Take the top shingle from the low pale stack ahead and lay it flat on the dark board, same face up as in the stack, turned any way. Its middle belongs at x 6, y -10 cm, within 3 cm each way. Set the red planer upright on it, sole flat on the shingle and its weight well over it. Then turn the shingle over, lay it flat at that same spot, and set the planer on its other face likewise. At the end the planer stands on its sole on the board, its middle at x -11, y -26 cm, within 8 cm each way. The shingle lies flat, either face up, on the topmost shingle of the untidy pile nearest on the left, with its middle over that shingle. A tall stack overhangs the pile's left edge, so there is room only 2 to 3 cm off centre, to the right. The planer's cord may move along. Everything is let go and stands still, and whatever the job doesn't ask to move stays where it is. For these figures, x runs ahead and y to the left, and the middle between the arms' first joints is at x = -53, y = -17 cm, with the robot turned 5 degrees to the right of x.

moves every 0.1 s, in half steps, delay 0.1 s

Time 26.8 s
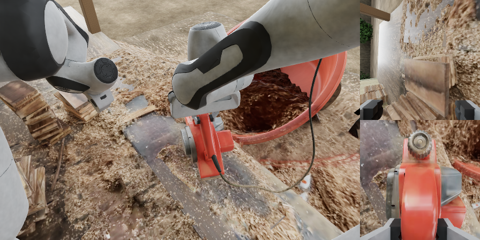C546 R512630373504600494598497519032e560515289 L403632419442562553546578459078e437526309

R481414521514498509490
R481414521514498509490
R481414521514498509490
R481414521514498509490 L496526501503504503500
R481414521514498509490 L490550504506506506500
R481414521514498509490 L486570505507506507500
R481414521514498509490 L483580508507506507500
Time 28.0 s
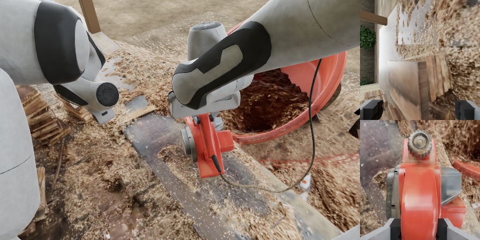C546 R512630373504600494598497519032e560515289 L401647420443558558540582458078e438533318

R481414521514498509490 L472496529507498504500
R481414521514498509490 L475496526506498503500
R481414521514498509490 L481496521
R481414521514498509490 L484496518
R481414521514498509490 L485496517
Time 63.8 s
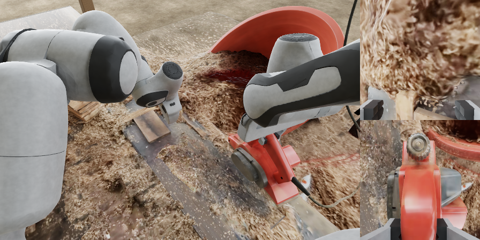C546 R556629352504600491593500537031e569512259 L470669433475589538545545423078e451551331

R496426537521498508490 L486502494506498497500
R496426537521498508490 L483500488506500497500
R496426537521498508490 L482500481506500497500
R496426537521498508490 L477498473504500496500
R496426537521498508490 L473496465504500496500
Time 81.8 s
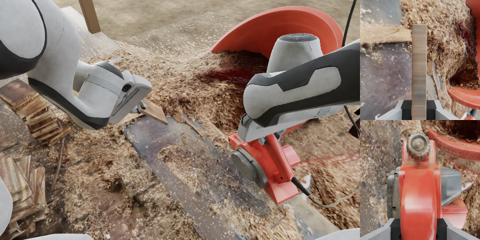C546 R556629352504600491593500537031e569512259 L460645404560575527572435524013e432525308

R496426537521498508490 L514524500508468465490
R496426537521498508490 L510518502506476472490
R496426537521498508490 L506516503505486482490
R496426537521498508490 L503514506504494490490
R496426537521498508490 L503512506503498494490
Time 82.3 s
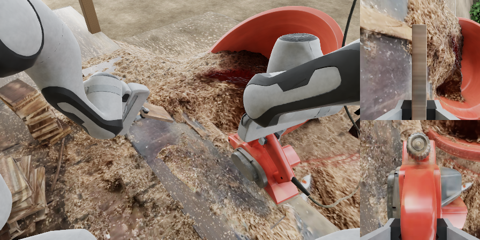C546 R556629352504600491593500537031e569512259 L462649403566564539555423533013e429528311

R496426537521498508490 L503514509
R496426537521498508490 L503514509
R496426537521498508490 L503512511
R496426537521498508490 L501506513504498496490
R496426537521498508490 L502502514504498496490
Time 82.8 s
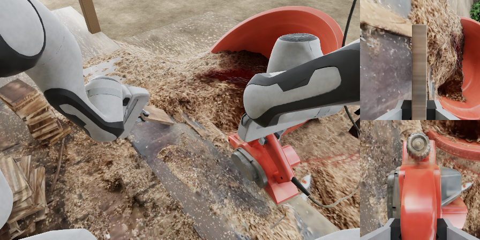C546 R556629352504600491593500537031e569512259 L462652402567563539554423533013e429529312

R496426537521498508490 L501498516504498496490
R496426537521498508490 L501498516
R496426537521498508490 L501496516
R496426537521498508490 L501498513
R496426537521498508490 L501500510
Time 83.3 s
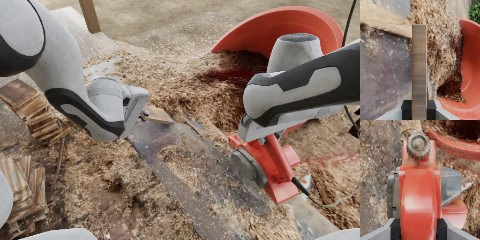C546 R556629352504600491593500537031e569512259 L462652403567562540553422532013e428529313

R496426537521498508490 L501502504
R496426537521498508490
R496426537521498508490
R496426537521498508490
R496426537521498508490
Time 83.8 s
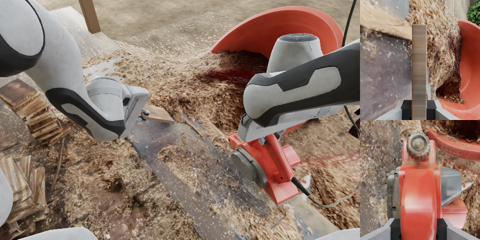C546 R556629352504600491593500537031e569512259 L462653404568561541552421532013e427530314

R496426537521498508490
R496426537521498508490 L501502499501500499540
R496426537521498508490 L501506499503500497540
R496426537521498508490 L497510497502500496540
R496426537521498508490 L492516494502500496540
R496426537521498508490 L487524493502500496523
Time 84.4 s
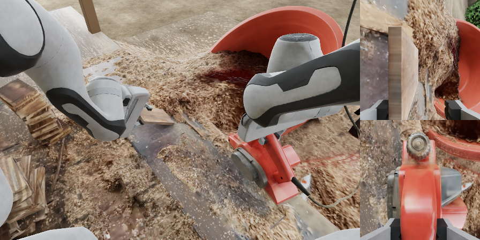C546 R556629352504600491593500537031e569512259 L462653404569560542551420531060e427530314

R496426537521498508490 L485532490500500497513
R496426537521498508490 L486538488
R496426537521498508490 L488542490
R496426537521498508490 L490532493
R496426537521498508490 L492530494
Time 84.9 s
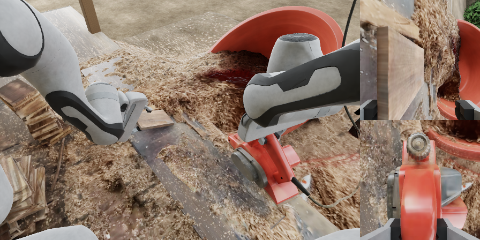C546 R556629352504600491593500537031e569512259 L460657402570558542550419530078e425532316

R496426537521498508490 L492528497498500504500
R496426537521498508490 L492528497
R496426537521498508490 L493524498
R496426537521498508490 L490524498497500506500
R496426537521498508490 L489524497496500507500
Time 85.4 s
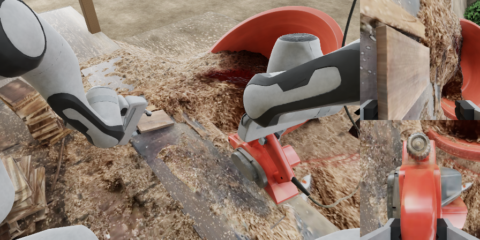C546 R556629352504600491593500537031e569512259 L460661402570558542550419530078e424534318

R496426537521498508490 L489522497496500507500
R496426537521498508490 L487522495496500507500
R496426537521498508490 L487520495496500507500
R496426537521498508490 L489518494496500507500
R496426537521498508490 L490514496497500508500
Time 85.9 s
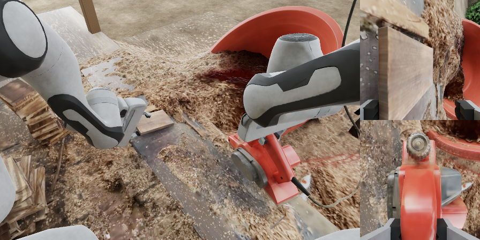C546 R556629352504600491593500537031e569512259 L459663401569559542550419531078e424535319

R496426537521498508490 L492512497498500507500
R496426537521498508490 L492512497498500507500
R496426537521498508490 L492512497496500507500
R496426537521498508490 L494510497497500506500
R496426537521498508490 L499508499
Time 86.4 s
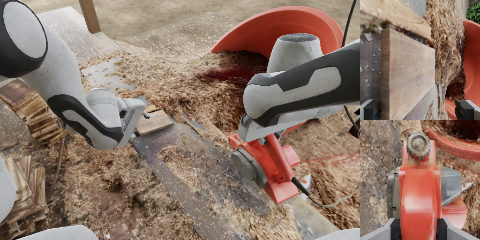C546 R556629352504600491593500537031e569512259 L458664401568560542551420532078e424535319

R496426537521498508490 L503504500
R496426537521498508490 L503502500
R496426537521498508490
R496426537521498508490
R496426537521498508490
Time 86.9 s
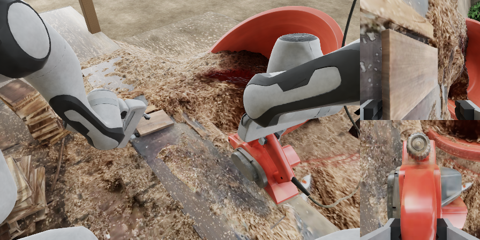C546 R556629352504600491593500537031e569512259 L458664401567561541552421532078e424536320

R496426537521498508490
R496426537521498508490 L492500494
R496426537521498508490 L485500490
R496426537521498508490 L475498482
R496426537521498508490 L467496477
R496426537521498508490 L465484469
R496426537521498508490 L464470465
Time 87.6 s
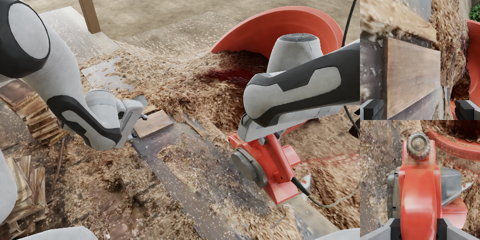C546 R556629352504600491593500537031e569512259 L454665401566563541554422532078e424535319

R496426537521498508490 L473438465497502497500
R496426537521498508490 L481408466497502500500
R496426537521498508490 L496402470490502512500
R496426537521498508490 L506408472483500522500
R496426537521498508490 L515422472477500533500
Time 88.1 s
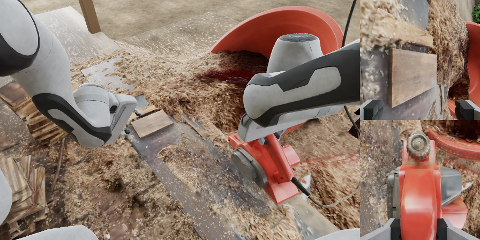C546 R556629352504600491593500537031e569512259 L449657400564566539557425534078e425530314

R496426537521498508490 L523434472475500540500
R496426537521498508490 L523442472472500543500
R496426537521498508490 L519448474472498543500
R496426537521498508490 L506464472479496531500
R496426537521498508490 L496480470488496517500
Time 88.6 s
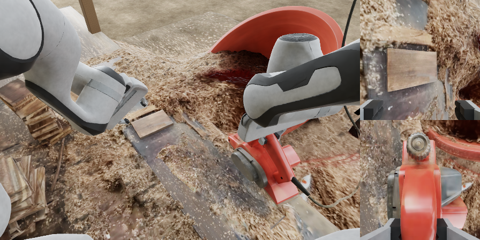C546 R556629352504600491593500537031e569512259 L454645401545585527573447543078e433524305

R496426537521498508490 L489494469494496508500
R496426537521498508490 L484502468496498504500
R496426537521498508490 L487504471
R496426537521498508490 L491502473
R496426537521498508490 L493500476
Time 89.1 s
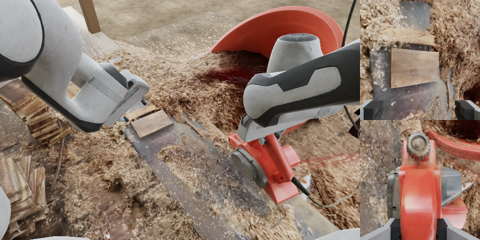C546 R556629352504600491593500537031e569512259 L454644399541588525575452545078e435522303

R496426537521498508490 L498496483
R496426537521498508490 L499496490
R496426537521498508490 L500496497
R496426537521498508490
R496426537521498508490
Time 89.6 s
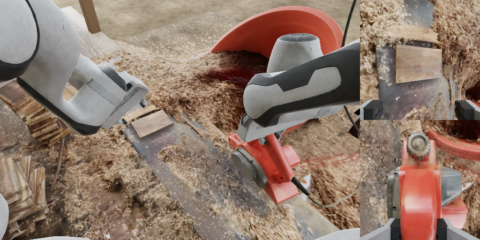C546 R556629352504600491593500537031e569512259 L453643397540588524575453546078e435521301

R496426537521498508490 L501504504
R496426537521498508490 L501504504
R496426537521498508490 L501504504
R496426537521498508490 L501504504
R496426537521498508490 L501504504
R496426537521498508490 L501504504
R496426537521498508490 L501504504
R496426537521498508490 L501504504
R496426537521498508490 L501502504
R496426537521498508490 L501502504
R496426537521498508490 L501500504
R496426537521498508490 L501498504
R496426537521498508490 L501498504
R496426537521498508490
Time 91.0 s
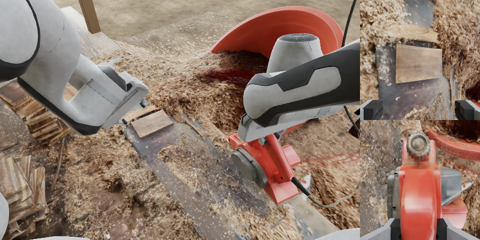C546 R556629352504600491593500537031e569512259 L453644397540588524575453546078e435521301

R496426537521498508490
R496426537521498508490
R496426537521498508490
R496426537521498508490 L473496492497510511500
R496426537521498508490 L447492485494522520500
R472426552521498508490 L423488477492528527500
R450426567521496508490 L410484470489532529500
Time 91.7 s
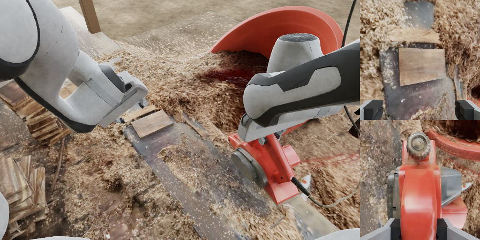C546 R556629352504600491593500537031e569512259 L450644397536591521582459541078e435521301

R424424583521496508490 L416478464488530525500
R402424597520496509490 L425474461488528525500
R414426590520500509490 L453476465491518514500
R417430590518500510490 L463478467491516511500
R416430591517502512490 L461480465491518514500
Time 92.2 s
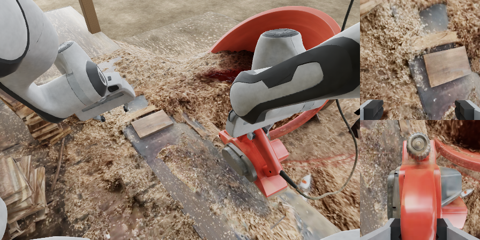C546 R547628357505600493592499540031e568512264 L435643395522597512593475527078e433520299

R407430597515502510490 L450482462490522518500
R401428600515502510490 L444480462490520518500
R391428604515500510490 L443478460488522520500
R412428590515500510490 L458480465491514514500
R412426590515502510490 L458480465491516514500
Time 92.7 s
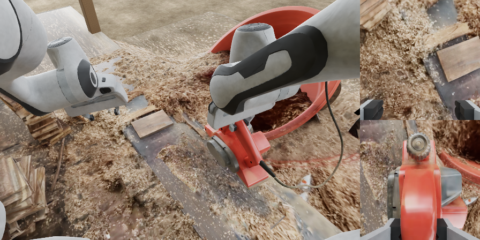C546 R535628365504600493591499541031e565512274 L426641392512599506598488514078e432519297

R414426587515502510490 L458480465491516514500
R406424593514502509490 L458482465491522517500
R397422598514500509490 L458484465494524517500
R416422586515500507490 L471486470495518513500
R419420583514500506490 L475486468496520510500
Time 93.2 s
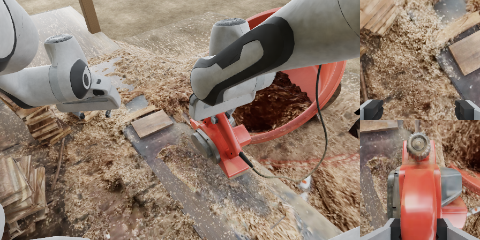C546 R523628373502600494591500541031e562514284 L419640391501600503600499503078e431519296

R419420583513500505490 L479488470498524510500
R410418588513500505490 L482490470500530511500
R405416591513500505490 L484492471503530511500
R396416594514500506490 L486494474505532511500
R416416580514500506490 L489494474504524507500
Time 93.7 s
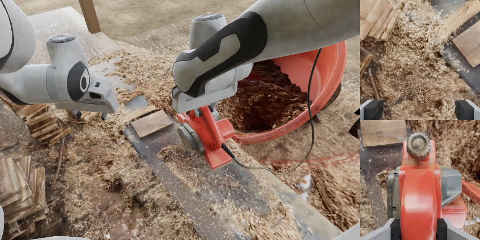C546 R511629381502600494591501542031e559517294 L417640390494600504599506487078e431518295

R415416581513500505490 L491494476504524507500
R418416579513500505490 L489494477505526509500
R409414584513500505490 L489494477507530510500
R399414591513500505490 L488494476505532511500
R416414577513500505490 L489494474504524507500
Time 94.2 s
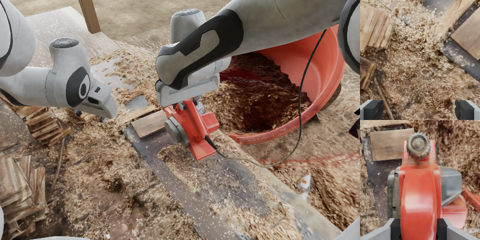C546 R499629389502600494590500543031e555521303 L416641390489599508595513472078e431518295

R416414577511500506490 L491494476504524507500
R413414580511500506490 L489494477505526509500
R406412584511500506490 L488494478507530510500
R399410585513498505490 L486494477505530511500
R416410574514500506490 L489492477504522507500
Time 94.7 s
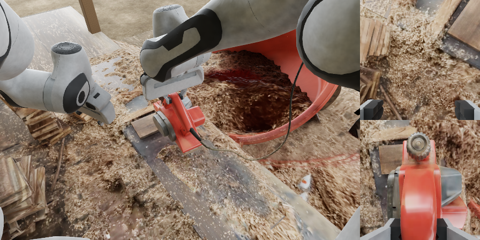C546 R488629397503600494590500544031e550527312 L415641390485598513589519458078e431518295

R412410576513500507490 L489492477504524507500
R409410576511500506490 L489492477505528509500
R409410576511500506490 L489494477507530510500
R399408583511498506490 L486496477507534513500
R418410570511500506490 L488494476504526510500
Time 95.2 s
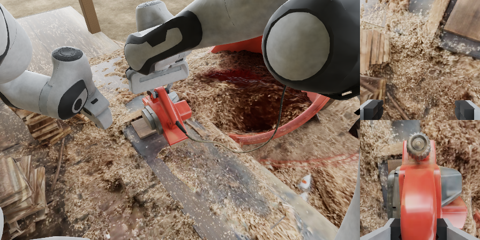C546 R476628405503600495589500545031e545535319 L414642390482596520579526445078e430518294

R412410573511500506490 L486494477505530511500
R432410562511500506490 L491494479504522507500
R436422558511500506490 L489494480505528509500
R441434554513500507490 L489496480505536511500
R452446546511500506490 L486498480508542514500
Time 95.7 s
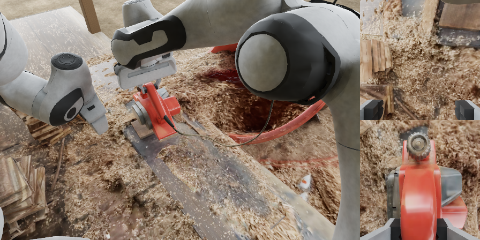C546 R467629411503600495589500546031e539543325 L413642390480594526567533433078e429518294

R461452540511500506490 L485500481508546517500
R468448533511500506490 L488500481505532511500
R472442532514500506490 L493502484503516506500
R472432532514500506490 L499502487
R470426532515500507490 L502500490
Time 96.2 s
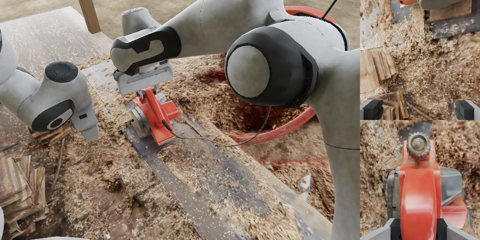C546 R465637412504600493589500546031e537549328 L411642389479591535547541422078e428518294

R470424532517500509490 L500500489
R470426532517500509490 L499500490
R470428532517500509490 L497500489
R471430530515500507490 L497498491
R472434529515500507490 L499498493
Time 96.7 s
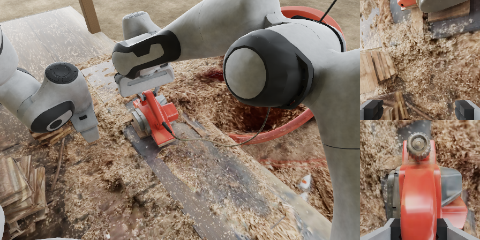C546 R465639413503600493589500546031e537550329 L411642388479591535547540422078e428518294

R471436528515500507490 L500496497
R475444526515500507490 L501494499
R478456524515500507490 L501494499
R481466521515500507490 L501494499
R484472518515500507490 L500496497
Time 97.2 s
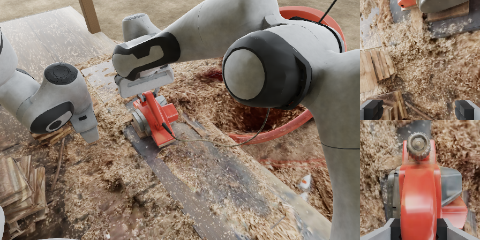C546 R465640413503600493589500546031e536550329 L411642388479591535547541422078e428518294

R487478515515500507490
R488478514514500506490
R491482514513500507490
R493488513511500506490
R494494511511500506490
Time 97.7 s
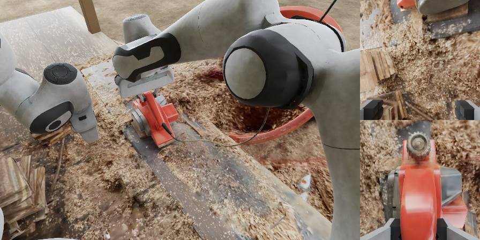C546 R464641413503600495589500546031e536550329 L411642388479591535547541422078e428518293

R494498511511500506490
R494500511511500506490
R494500511510500504490
R494500511510500504490
R494500511510500504490
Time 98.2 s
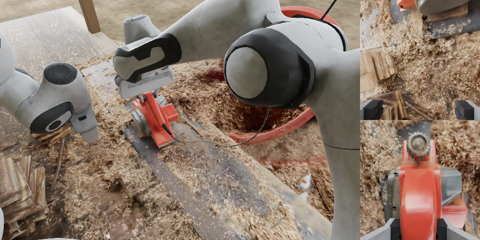C546 R465641413502600496589500546031e537549328 L411642388479591535547541422078e428518293

R494500511510500504490
R494500511510500504490
R494500511510500504490
R494498511508502503490
R494498511506502503490
R494498511506502503490
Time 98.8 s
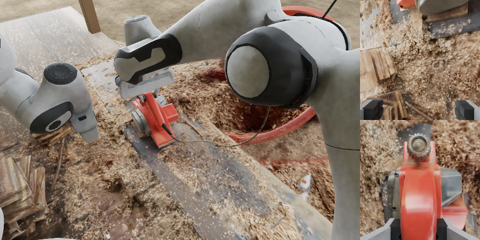C546 R465641413501600497589500546031e537548328 L411642387479591535547541422078e428518293

R494498511506502503524
R494498511506502503524
R494498511506502503524
R497502503500500500506
R499504496
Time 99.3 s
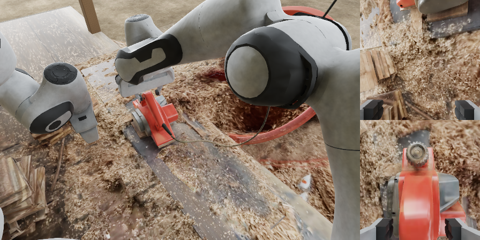C546 R464640415499600501589500545056e537548328 L411642387479591535547540422078e428518293

R497504494
R497504494
R500504494
R502504496
R503504497
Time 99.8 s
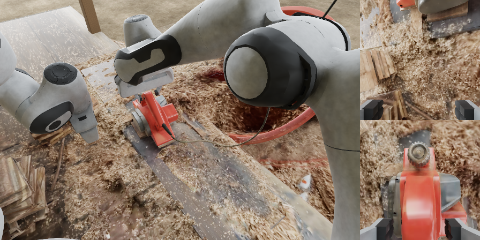C546 R464640415500600501589500546055e537548328 L411642387479591535547540422078e428518293

hold
hold
hold
hold
hold
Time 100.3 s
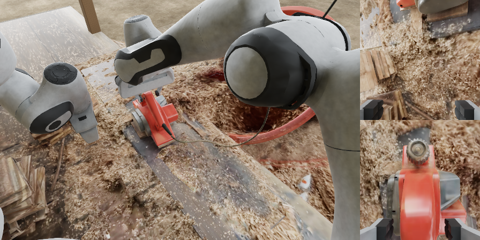C546 R464641414501600500589500546055e537548328 L411642387479591535547540422078e428518293

hold
hold
hold
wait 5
R500500500500500500460
R500500500500500500460
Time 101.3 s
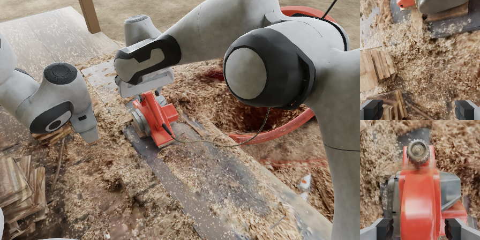C546 R464641414500600499589500545047e536549328 L411642387479591535547541422078e428518293

R500500500500500500461
R500500500500500500469
R500500500500500500469
R500500500500500500469
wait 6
R500484500
R500468500
R500452500
R500436500
R500420500
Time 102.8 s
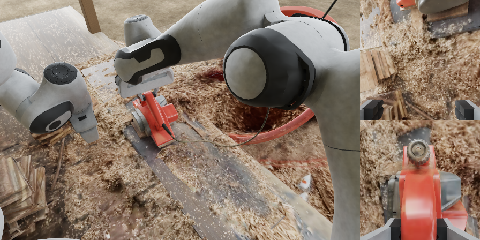C546 R464641414500600499589500545031e536549328 L411642387479591535547541422078e428518293

R500404500
R500388503
R497372506504498502490
R496358507508498503490
R491360508510498504490
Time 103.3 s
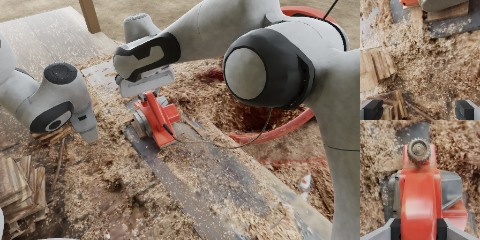C546 R465640413503600495589500545031e536549328 L411642387479591535547541422078e428518293

R490348510511498506490
R490358507511498506490
R491350505511500506490
R491360505508500506490
R493352504508500506490
